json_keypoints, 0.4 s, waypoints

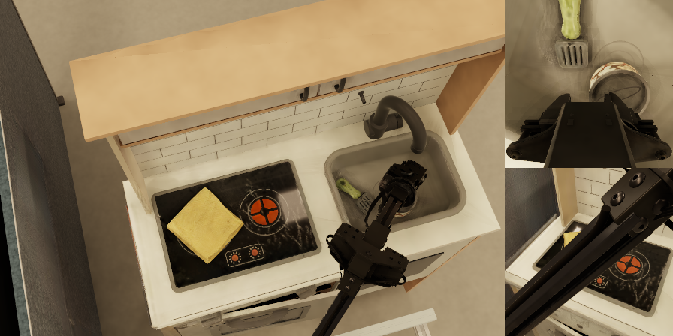R 304 -291 -19, -2 2 -100, 56 -83 -3, 36. Camera -1 47 1123, 36 -8 -93, -21 -98 0
{"arm": {"points": [306.5, -293.8, 101.0, 288.8, -268.0, -18.1, 320.1, -314.0, -19.7]}}

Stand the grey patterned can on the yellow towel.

{"arm": {"points": [305.5, -291.6, 91.8, 289.3, -268.6, -28.2, 321.0, -315.2, -28.2]}}
